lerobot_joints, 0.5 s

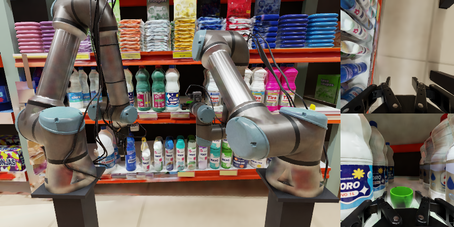R joints 106 -38 122 -260 -96 -180, 596 -68 623, 98 17 -6, 17 -99 0, 77. L joints 61 -65 145 -170 -91 233, 369 288 397, -1 -2 -100, -99 -13 1, 61. Camera -553 -1 866, 97 5 -25, 4 -100 -2
{"right_j1.pos": 106.3, "right_j2.pos": -38.4, "right_j3.pos": 121.6, "right_j4.pos": -259.8, "right_j5.pos": -96.1, "right_j6.pos": -179.6, "right_grip.pos": 87, "left_j1.pos": 60.9, "left_j2.pos": -64.6, "left_j3.pos": 144.5, "left_j4.pos": -169.9, "left_j5.pos": -91.5, "left_j6.pos": 233.4, "left_grip.pos": 69}

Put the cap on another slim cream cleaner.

{"right_j1.pos": 106.3, "right_j2.pos": -38.3, "right_j3.pos": 121.3, "right_j4.pos": -260.2, "right_j5.pos": -96.2, "right_j6.pos": -179.7, "right_grip.pos": 40, "left_j1.pos": 60.9, "left_j2.pos": -64.6, "left_j3.pos": 144.5, "left_j4.pos": -169.9, "left_j5.pos": -91.5, "left_j6.pos": 233.4, "left_grip.pos": 70}
